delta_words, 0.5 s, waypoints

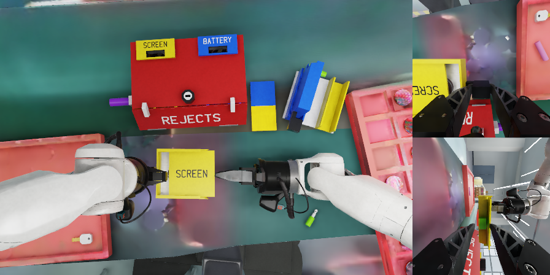R -7 756 -13, -100 0 1, 0 -100 -1, 32. L -186 737 -15, 0 100 0, -100 0 1, 32. Camera 868, -5 99 9, 100 5 0

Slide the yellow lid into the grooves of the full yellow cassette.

R left 22 near 1 tipaway 0 open 1 L right 0 tipaway 0 close 15
